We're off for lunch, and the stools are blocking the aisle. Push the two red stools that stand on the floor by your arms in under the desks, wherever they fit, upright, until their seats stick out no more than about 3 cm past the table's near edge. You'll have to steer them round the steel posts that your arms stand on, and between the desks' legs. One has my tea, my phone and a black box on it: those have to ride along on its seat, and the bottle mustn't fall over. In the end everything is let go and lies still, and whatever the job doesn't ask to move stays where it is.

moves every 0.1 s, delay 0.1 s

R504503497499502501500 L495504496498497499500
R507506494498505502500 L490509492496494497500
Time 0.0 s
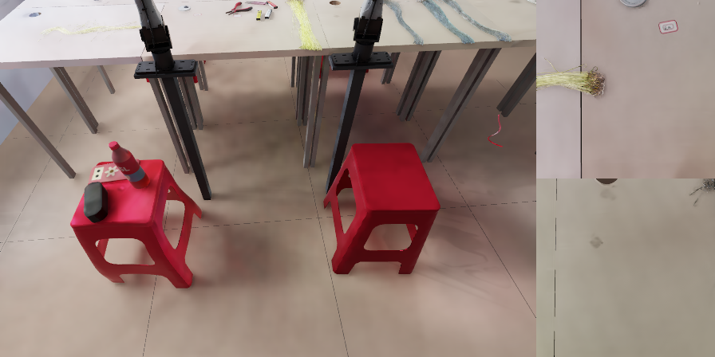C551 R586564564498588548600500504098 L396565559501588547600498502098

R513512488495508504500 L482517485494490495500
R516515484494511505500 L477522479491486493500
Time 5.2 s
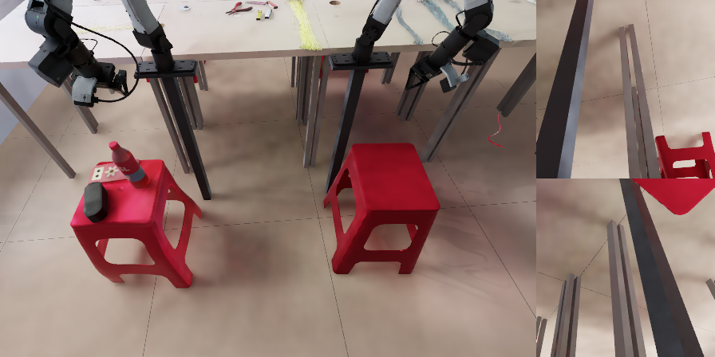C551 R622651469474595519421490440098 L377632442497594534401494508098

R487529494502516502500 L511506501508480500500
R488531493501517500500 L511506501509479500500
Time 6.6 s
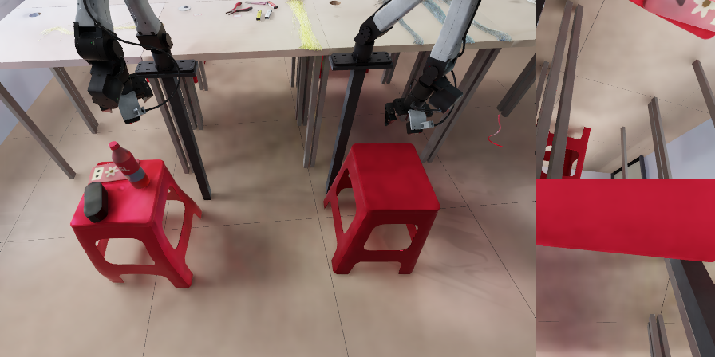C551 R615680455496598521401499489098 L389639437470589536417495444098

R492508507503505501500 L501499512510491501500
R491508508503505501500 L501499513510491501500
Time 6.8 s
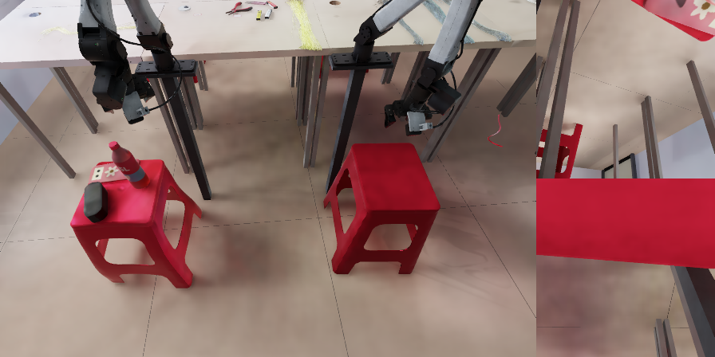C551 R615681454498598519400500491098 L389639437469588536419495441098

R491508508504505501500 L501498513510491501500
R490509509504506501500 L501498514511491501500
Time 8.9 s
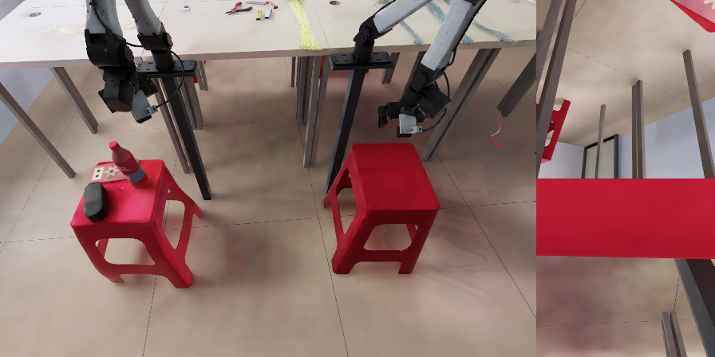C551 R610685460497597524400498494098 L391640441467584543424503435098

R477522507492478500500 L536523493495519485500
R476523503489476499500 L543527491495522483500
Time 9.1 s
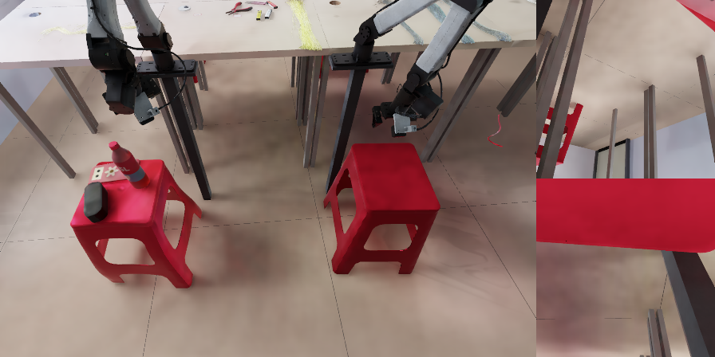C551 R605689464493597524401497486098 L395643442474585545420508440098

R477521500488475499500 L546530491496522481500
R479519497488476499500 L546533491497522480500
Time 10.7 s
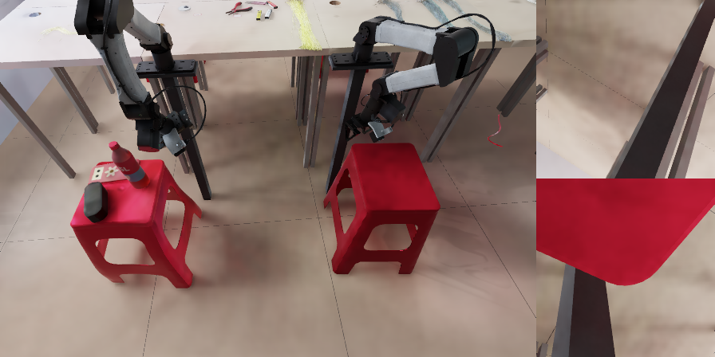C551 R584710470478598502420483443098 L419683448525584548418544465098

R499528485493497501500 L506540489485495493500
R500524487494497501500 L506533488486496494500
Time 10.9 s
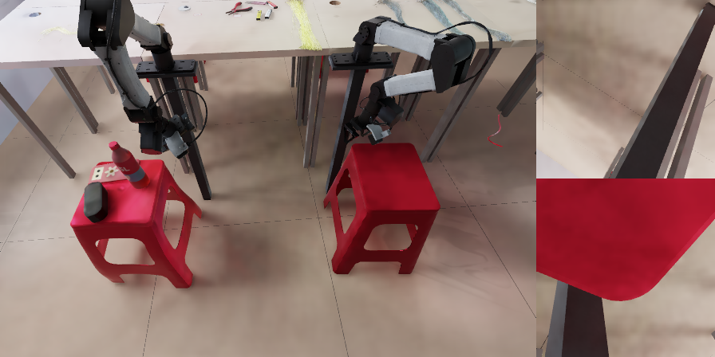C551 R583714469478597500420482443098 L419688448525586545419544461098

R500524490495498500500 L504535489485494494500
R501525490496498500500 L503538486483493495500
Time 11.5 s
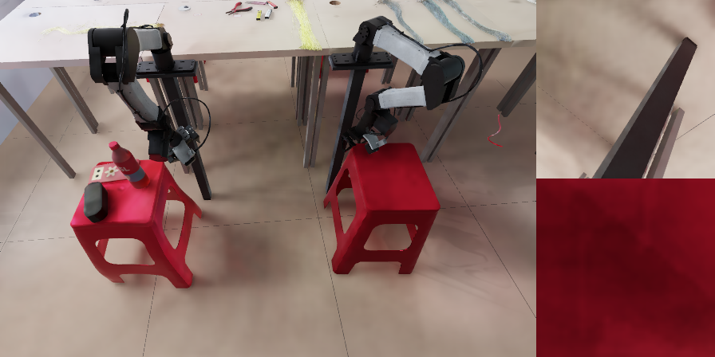C551 R583724468479598497420481443098 L419706451524591535427540444098

R528499480496497487500 L486539484477489501500
R535500483500497484500 L483536484477490502500
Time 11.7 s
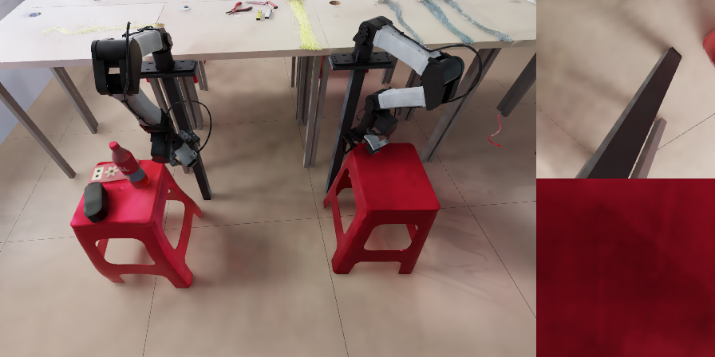C551 R586724467483598496420484442098 L417712451521593529431535437098

R544499485501499483500 L480531484476489504500
R550499485502500483500 L479527483476487505500
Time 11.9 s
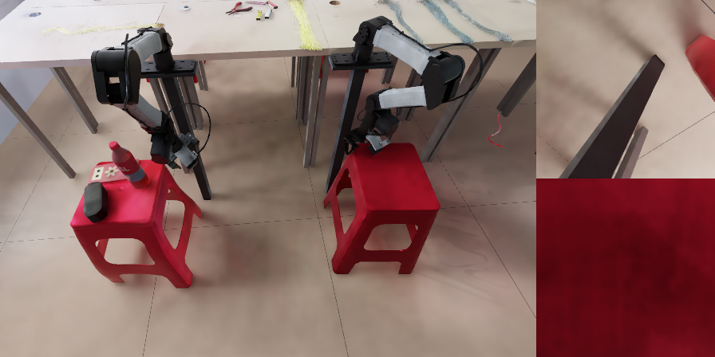C551 R588724468486599498419487442098 L414717451519596522433529431098

R557500484500502484500 L477520483477488507500
R561500483498504485500 L476516482479489508500
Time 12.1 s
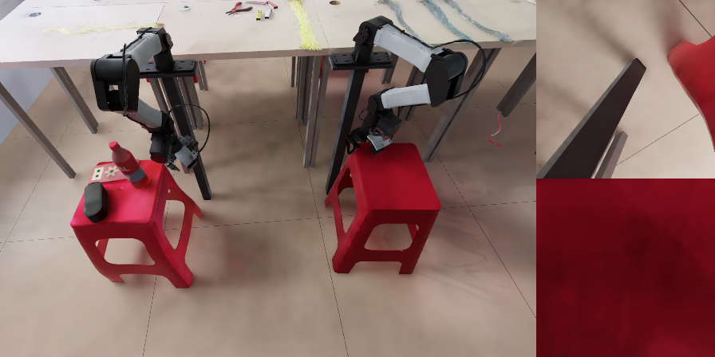C551 R591724469487599502419490443098 L411721452515598516437522425098

R565501482496506486500 L475512485482492508500
R567500481495509487500 L475509488485494509500
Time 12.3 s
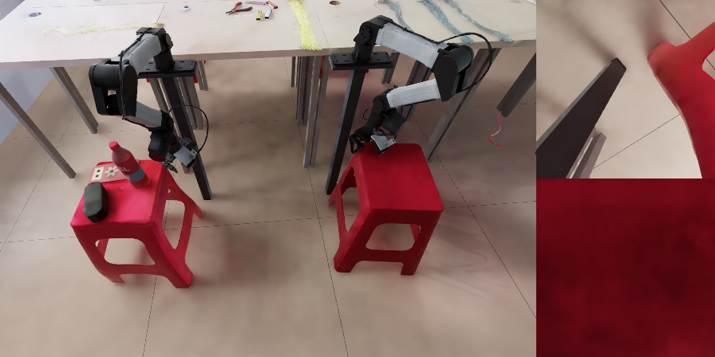C551 R596724470488599503418492443098 L408723451511599509440514421098

R571499482497511488500 L470508495487498511500
R576497484500512488500 L463509499489501514500
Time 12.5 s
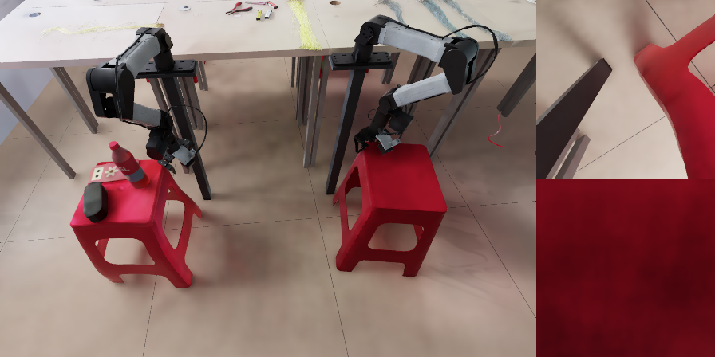C551 R601724470488599503416492446098 L407724451511599505444510418098

R579494487502513488500 L452509503491505519500
R580491489503513488500 L445509505492506523500
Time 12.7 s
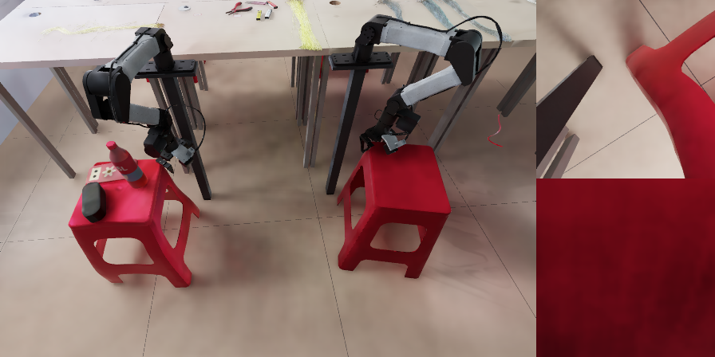C551 R609724470489599506413493451098 L402725454506600502442505419098

R567491491502510488500 L452506501493505522500
R559492492501509490500 L450504501494504523500
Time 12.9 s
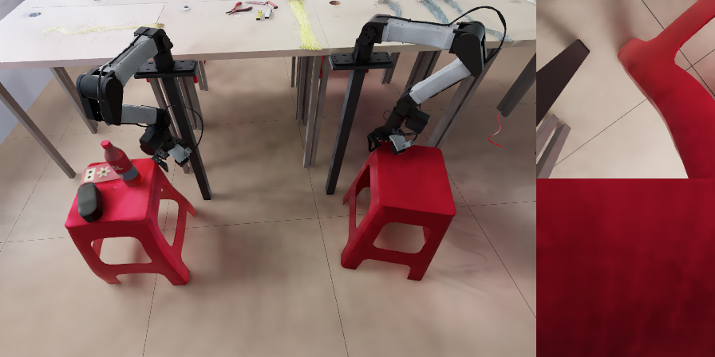C551 R617724471492599509410496456098 L396727456498600500439499421098

R553493493500508492500 L447502500494504524500
R547494493499506493500 L450501498494504522500
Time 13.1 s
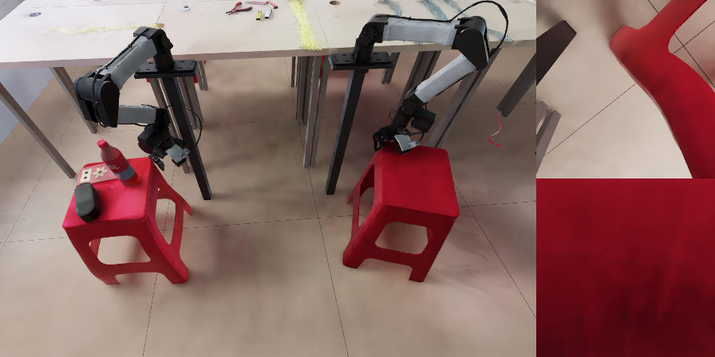C551 R620724471492599510408497460098 L391728458491600500439494421098

R544491494498505493500 L446499498495505524500
R542489493497504492500 L442499496496504526500
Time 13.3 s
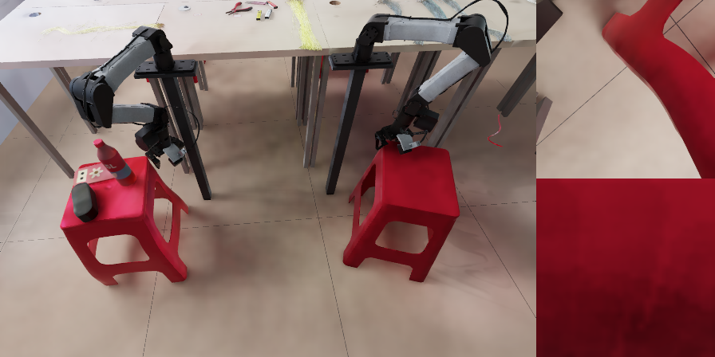C551 R622724472490599511407495462098 L386728461484599501438491422098

R540489492497503491500 L446498494495504524500
R534483492497501491500 L440496493495507525500
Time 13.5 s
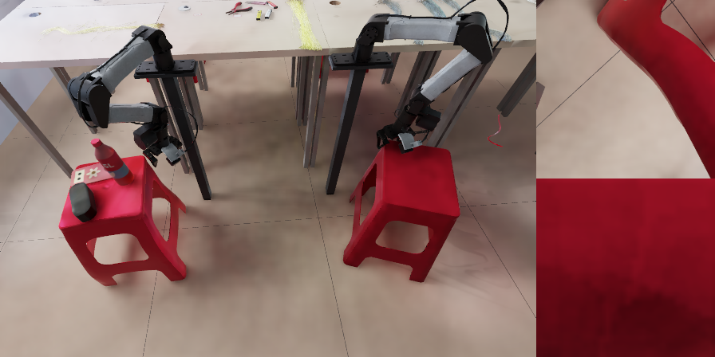C551 R623723473490599512407495464098 L381729464476597503437487423098

R529478492497500491500 L436493492494509526500
R530480490496499490500 L444493488494507523500
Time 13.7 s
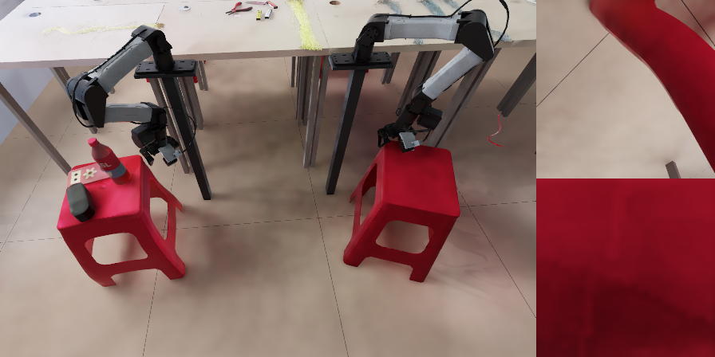C551 R624721473491599512406495465098 L376729465470595505436484425098

R525473491496499491500 L450492489495505520500
R521468492497498491500 L458491490496502517500
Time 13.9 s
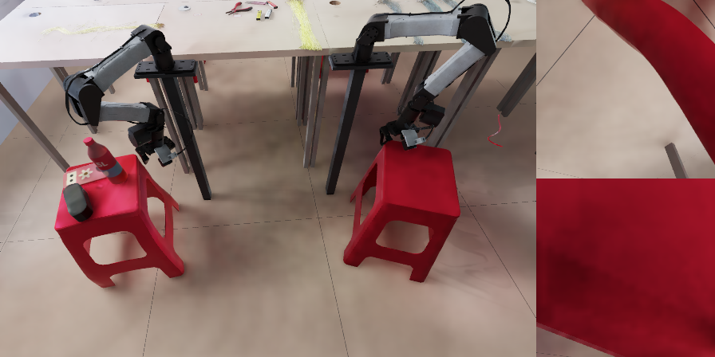C551 R625718473492599512406497465098 L371729466464593506435480427098

R518460490496499492500 L473492490497497510500
R516457487496499493500 L484492489497493506500
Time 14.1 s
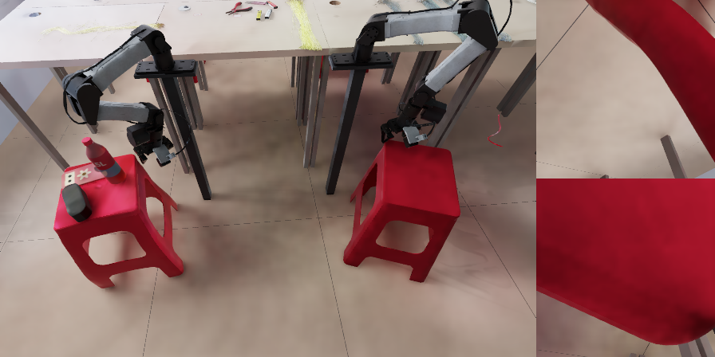C551 R626712473494599511406499465098 L370729467463593507436480426098

R513463475493502496500 L494493486498489501500
R509468465490505500500 L502493485498487497500
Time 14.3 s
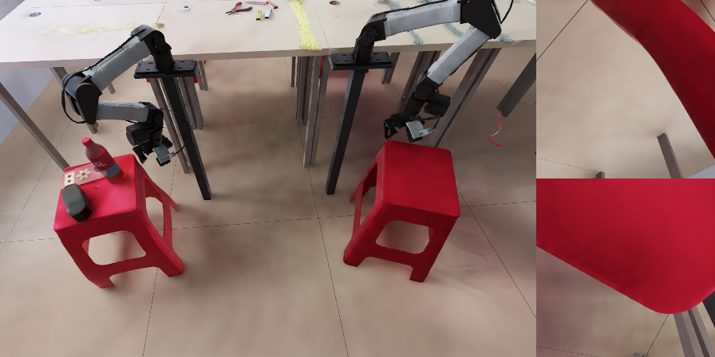C551 R628706472497599510406501466098 L370729467462592507439481423098

R506474460489506502500 L507494486498487495500
R503480455487507504500 L510494482496486493500
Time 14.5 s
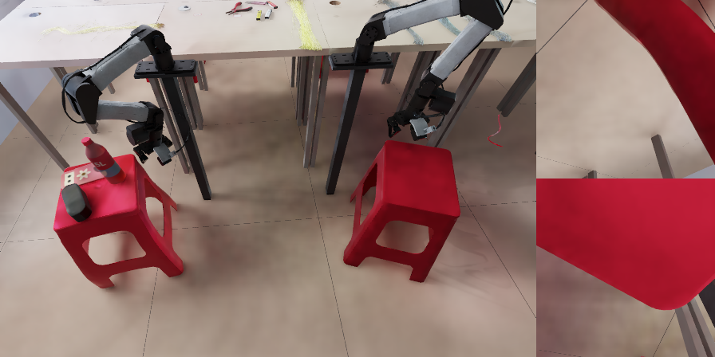C551 R629702467497600506404499470098 L371728467464593507444484419098

R503484451487508504500 L511495479495486492500
R503486446485509505500 L511495477495485492500
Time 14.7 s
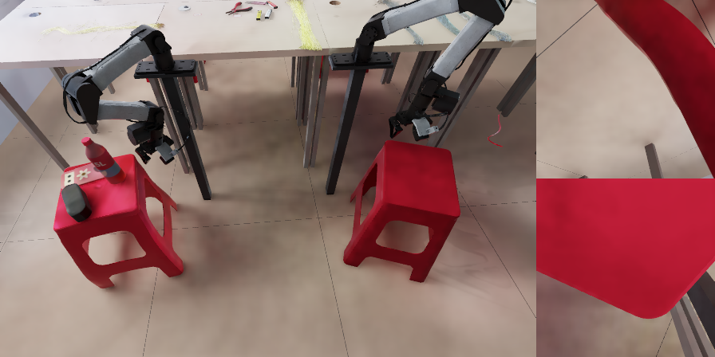C551 R628701462494600503403495475098 L374728466468594505449487415098

R506488455487507503500 L507496478495489494500
R507488454487507503500 L507496476494489494500
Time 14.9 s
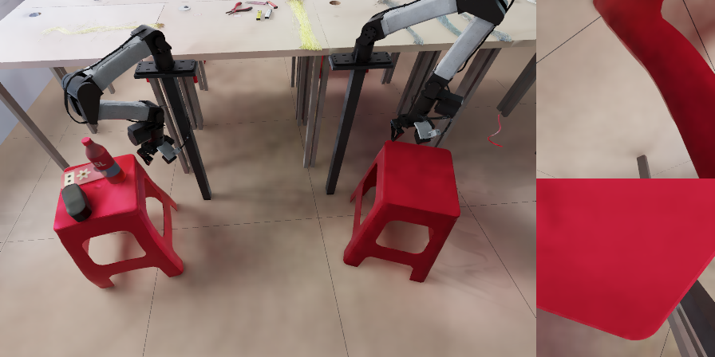C551 R628700455492600498402492480098 L376728464471596503454489412098

R506488452487508503500 L509496474494488492500
R505488444485510504500 L511496470494486491500
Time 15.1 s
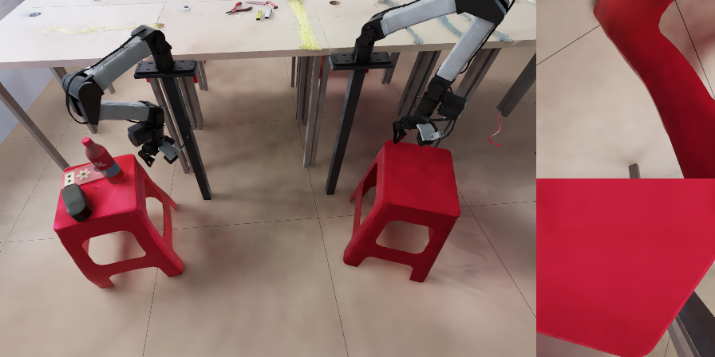C551 R628700450490599495402489483098 L377728463474597502459490409098

R505489452487508503500 L508496473494489493500
R503491454487508503500 L510496470493489492500
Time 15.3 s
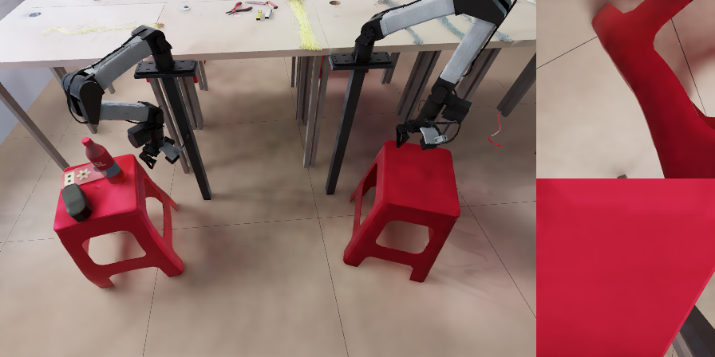C551 R630699442489599489401488490098 L379728460478597499465491407098

R500492454487508504500 L513496466493488491500
R500493450487509504500 L514496461492487490500
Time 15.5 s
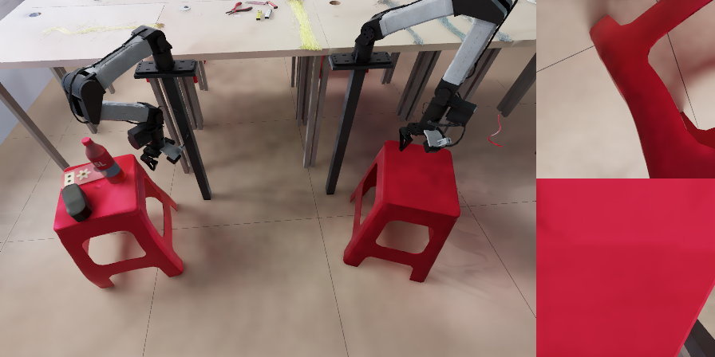C551 R630698438487598486401486493098 L382728458482598498470493405098

R499495448487510504500 L513496451490486490500
R496497451488510505500 L513497446489487489500
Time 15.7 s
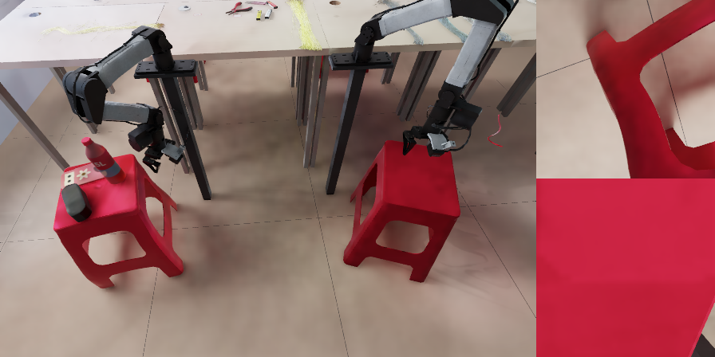C551 R632697429487597480401486499098 L384727453487599495477492403098

R494499455489509505500 L515497444489487489500
R493499457489509505500 L516495442490489489500
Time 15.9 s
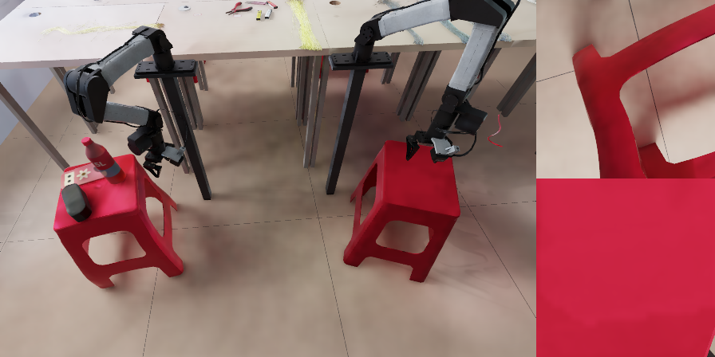C551 R632698423484596477401485505098 L387727446492599491484490402098

R494498458489509504500 L516495443491491489500
R495498458489508503500 L515494443491493490500
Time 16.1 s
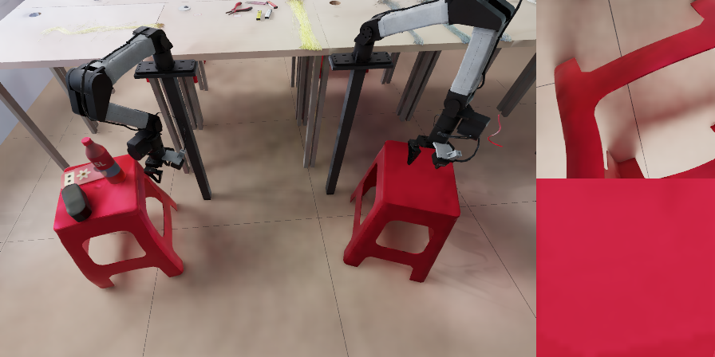C551 R631698418482595475402484510098 L389727439496599488490488401098

R496497467491506503500 L512494455492496492500
R497498467491506503500 L511493456493499492500
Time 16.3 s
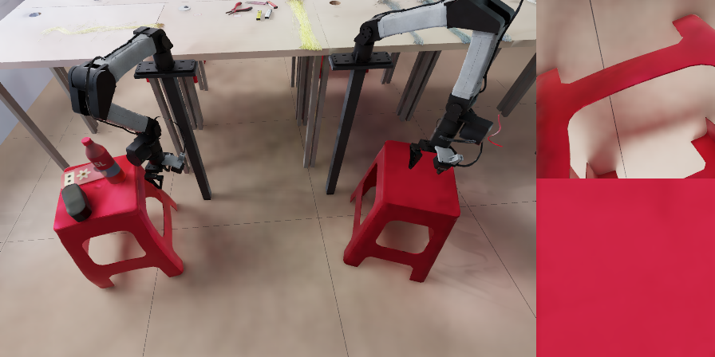C551 R631698412481594472402484514098 L391727432500599485495485401098

R497498465490507503500 L511492453493501492500
R497499460489508502500 L510491443492501492500
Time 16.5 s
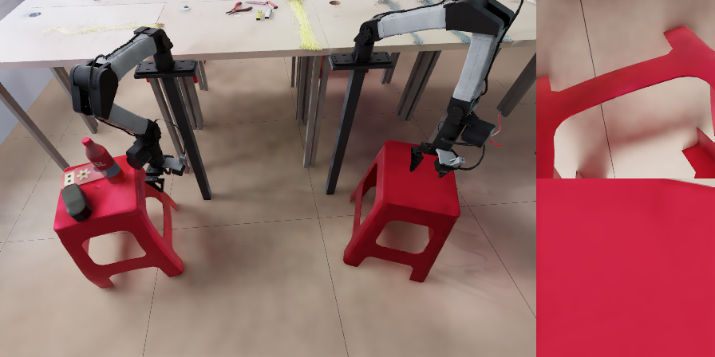C551 R631698409479593470403484517098 L393728429503599486496486401098

R496498467491506502500 L507490451492502494500
R495498466491507502500 L506489451493505494500
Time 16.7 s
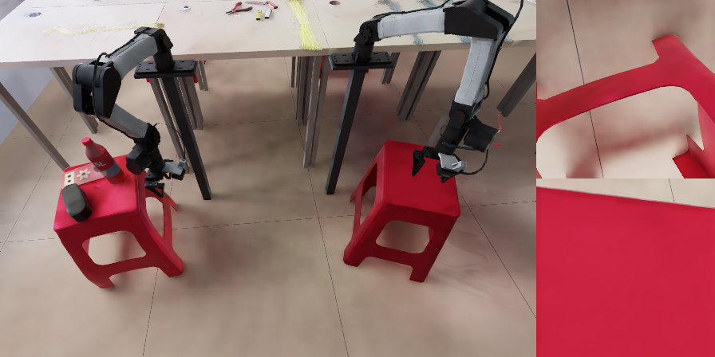C551 R631699404479592468403485521098 L394727421504598483497483402098

R496499464490507502500 L505489452494507493500
R497499463490507501500 L505490451494508493500
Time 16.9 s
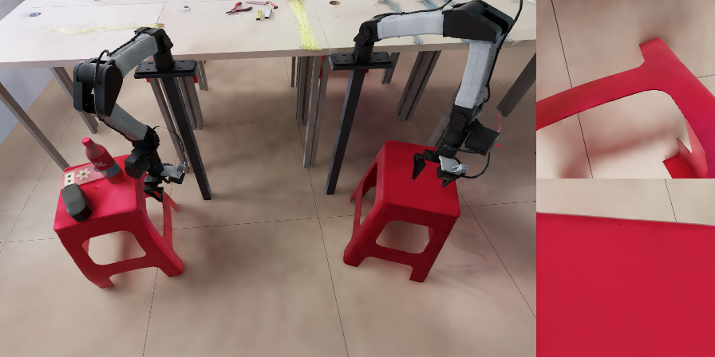C551 R631699400477591467404485524098 L395727418506599484495484401098

R495500460489507501500 L502487443493511494500
R494501458489508501500 L499486440493515494500
